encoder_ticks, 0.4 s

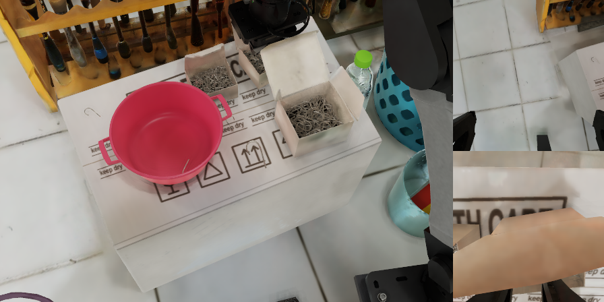R joints 23 125 98 -56 1 7, 413 -134 65, 12 3 -99, 28 -96 1, 21. L joints 12 74 91 -79 5 11, 271 353 314, 47 1 -88, -1 -100 -1, 90. Camera -117 -4 714, 47 -6 -88, -14 -99 0
2314,3471,3168,1409,2062,2130,21,2184,2888,3079,1145,2107,2179,90

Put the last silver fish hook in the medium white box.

2385,3374,3189,1273,2055,2116,38,2184,2888,3079,1145,2107,2179,90
